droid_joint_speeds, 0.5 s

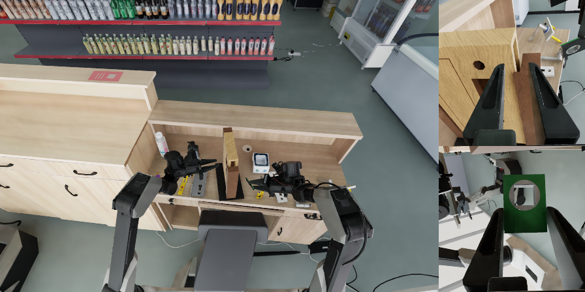R joints 13 105 -56 -11 46 46, 369 -131 264, 32 82 -47, -7 -47 -88, 35. L joints -21 125 -68 -58 -52 14, 437 34 322, 29 -96 -1, -95 -29 -13, 20. Camera -59 5 1013, 65 1 -76, 1 -100 0

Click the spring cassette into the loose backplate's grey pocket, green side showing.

[-0.13, 0.14, 0.08, -0.20, -0.24, -0.41, 1.00, 0.03, 0.19, -0.40, 0.22, -0.01, -0.48, 0.91]
